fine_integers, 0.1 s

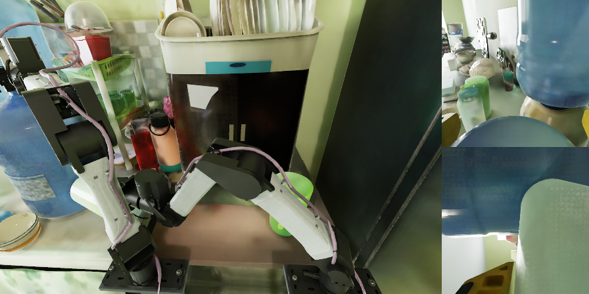R 179 383 147, 35 94 1, -1 2 -100, 9. L 312 666 456, 43 90 1, 90 -43 0, 94. Camera -259 1 559, 85 8 -52, 7 -100 -3
17905,38338,14663,-15379,2841,-2711,855,31153,66622,45573,-15148,-9658,-15343,9440

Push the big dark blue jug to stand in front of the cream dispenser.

18292,38562,14557,-15527,2748,-2815,0,30064,66399,43884,-14269,-10905,-13754,9438
